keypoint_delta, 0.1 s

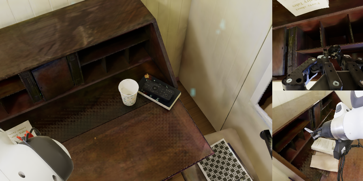R -555 1024 541, -18 58 80, -98 -5 -19, 19. Camera 1198, 0 83 56, 100 0 0

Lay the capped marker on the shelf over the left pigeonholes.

R486505515486483506523487514
